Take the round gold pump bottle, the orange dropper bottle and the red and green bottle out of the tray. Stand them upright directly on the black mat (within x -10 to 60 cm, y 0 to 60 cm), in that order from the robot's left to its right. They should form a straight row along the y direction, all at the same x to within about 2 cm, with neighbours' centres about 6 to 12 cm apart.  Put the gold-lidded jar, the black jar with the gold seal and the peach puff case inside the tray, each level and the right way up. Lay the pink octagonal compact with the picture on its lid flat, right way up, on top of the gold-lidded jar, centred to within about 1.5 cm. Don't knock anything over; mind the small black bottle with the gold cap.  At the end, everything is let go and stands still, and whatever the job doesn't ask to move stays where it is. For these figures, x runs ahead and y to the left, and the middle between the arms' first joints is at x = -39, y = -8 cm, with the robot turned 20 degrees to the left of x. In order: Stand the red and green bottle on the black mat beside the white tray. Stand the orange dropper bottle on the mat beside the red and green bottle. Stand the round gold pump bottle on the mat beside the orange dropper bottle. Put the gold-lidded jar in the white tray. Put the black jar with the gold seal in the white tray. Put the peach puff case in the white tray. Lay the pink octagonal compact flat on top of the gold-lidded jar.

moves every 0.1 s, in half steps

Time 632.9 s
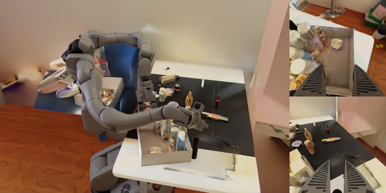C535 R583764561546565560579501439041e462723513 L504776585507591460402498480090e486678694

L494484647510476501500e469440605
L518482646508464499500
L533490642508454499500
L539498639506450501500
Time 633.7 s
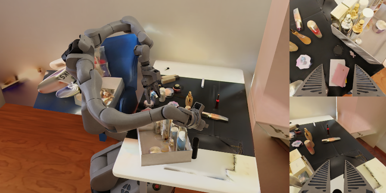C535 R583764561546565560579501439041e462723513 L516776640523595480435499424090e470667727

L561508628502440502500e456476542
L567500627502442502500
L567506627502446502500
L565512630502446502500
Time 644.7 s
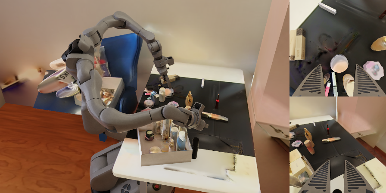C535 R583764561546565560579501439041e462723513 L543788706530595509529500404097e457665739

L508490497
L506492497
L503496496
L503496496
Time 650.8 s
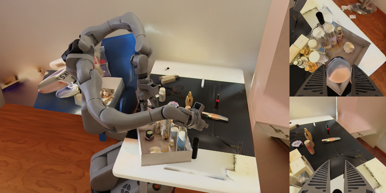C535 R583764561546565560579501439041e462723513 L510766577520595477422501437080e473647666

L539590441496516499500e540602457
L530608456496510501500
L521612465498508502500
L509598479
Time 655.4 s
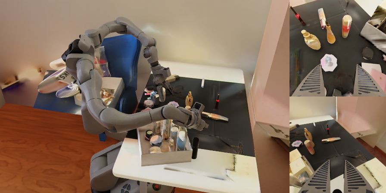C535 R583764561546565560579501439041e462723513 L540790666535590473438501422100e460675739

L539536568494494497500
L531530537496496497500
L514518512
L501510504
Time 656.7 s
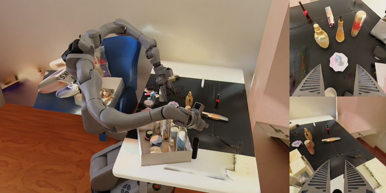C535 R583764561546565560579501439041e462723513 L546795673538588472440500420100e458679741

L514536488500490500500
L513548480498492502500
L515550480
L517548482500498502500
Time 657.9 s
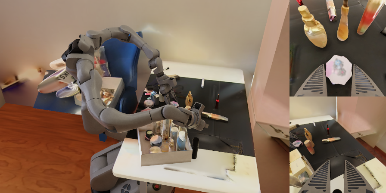C535 R583764561546565560579501439041e462723513 L552811668538589474444499417082e466688735

L500496498500500500492
L501496496500500500492
L503494496500500500492
L500496498
hold
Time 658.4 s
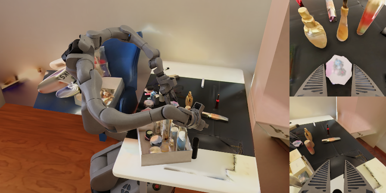C535 R583764561546565560579501439041e462723513 L552810668538589474444500417082e466687735

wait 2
L500478500500500500504
L500458500
L492444487500504498500
L481442477500508500500
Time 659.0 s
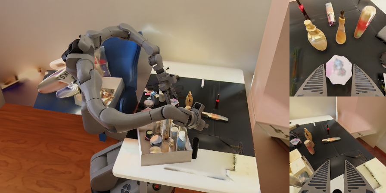C535 R583764561546565560579501439041e462723513 L551804667538588473444499417082e465685736

L455436447500516500500
L438430425500524498500
L422434408500530498500e494486503
L419438404500532500500e500492498
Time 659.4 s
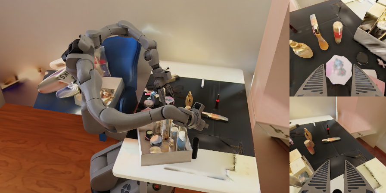C535 R583764561546565560579501439041e462723513 L539788651534588467430500428082e463679737

L409456398502532502500
L412458395502530500500
L423454388500528498500
L430456383500528498500
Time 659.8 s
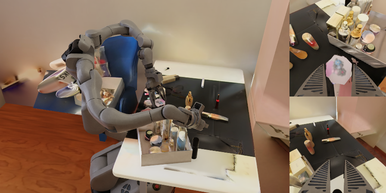C535 R583764561546565560579501439041e462723513 L522780630526588461418499443082e468676731

L435462376500526500500e551494437
L437466372500522500500e555500423
L442482369502520500500
L448486364500518500500
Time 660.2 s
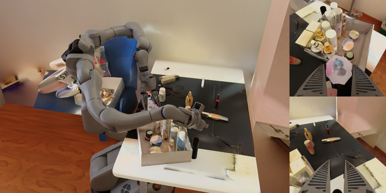C535 R583764561546565560579501439041e462723513 L511773605520589458410499456082e478674716

L464492356500520500500
L470502356500522500500
L486518357500526498500e533526369
L497530360500528498500e523532366
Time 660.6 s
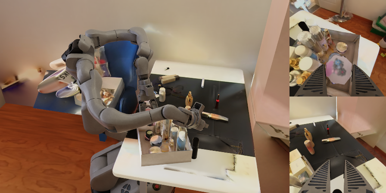C535 R583764561546565560579501439041e462723513 L508773581515588455405500468082e485674695

L505546378502528502500
L513550395502526502500
L518554412502524500500
L522552414500522500500
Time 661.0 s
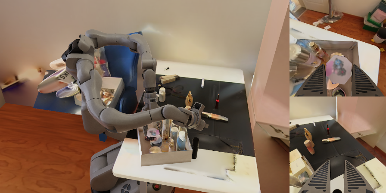C535 R583764561546565560579501439041e462723513 L511782560506589454401499486082e486678672

L522554426500518500500
L519556436498516500500
L510550461498510498500
L501544482
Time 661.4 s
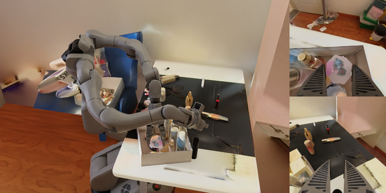C535 R583764561546565560579501439041e462723513 L515793548501588453400499496082e481681656

L499536496
L502528498e500530498
L502516498e502524500
L496510501
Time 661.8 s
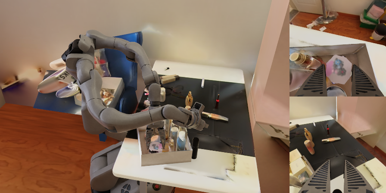C535 R583764561546565560579501439041e462723513 L515797547502588453400500496082e481685655

L500506502
L502502502
hold
L502502500500500500514
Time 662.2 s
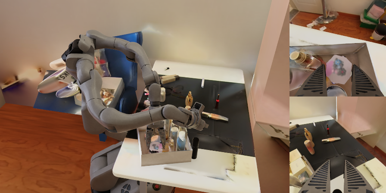C535 R583764561546565560579501439041e462723513 L515798548501588453400500496083e481686655

L498502500500500500513
L500502500500500500510
hold
L501484510
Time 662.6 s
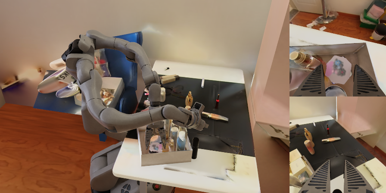C535 R583764561546565560579501439041e462723513 L515798548501588453400499496094e482685656

L499466518
L500434532
L498414542
L503398549
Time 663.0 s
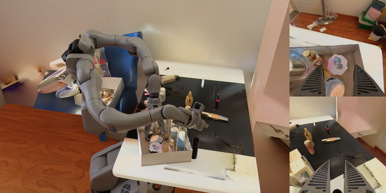C535 R583764561546565560579501439041e462723513 L514784554501588453400499496094e484678664

L505392551e508450560
L506412541e502458545
L503442533
L498470516
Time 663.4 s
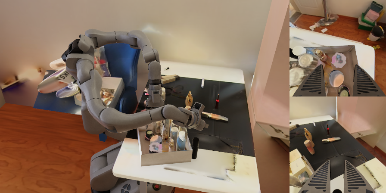C535 R583764561546565560579501439041e462723513 L515769560502588453400500496094e484671672

L497488506
L496500501
L496500501
L496500501
L496500499
hold
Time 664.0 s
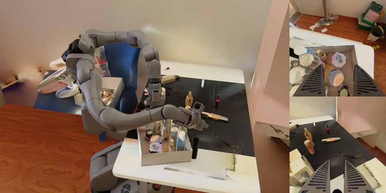C535 R583764561546565560579501439041e462723513 L515768561502588453400500496094e484670673

hold
hold
hold
hold
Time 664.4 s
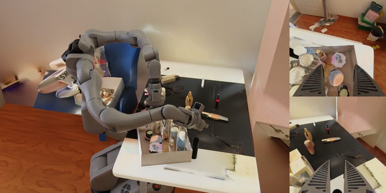C535 R583764561546565560579501439041e462723513 L514768561501588453400500496094e484670673

hold
hold
hold
hold
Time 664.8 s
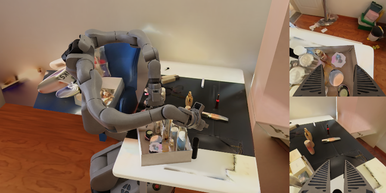C535 R583764561546565560579501439041e462723513 L514768561501588453400500496094e484670673

hold
hold
hold
hold
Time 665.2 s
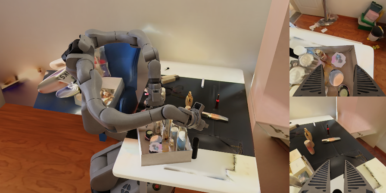C535 R583764561546565560579501439041e462723513 L514768561501588453400499496094e484670673

done
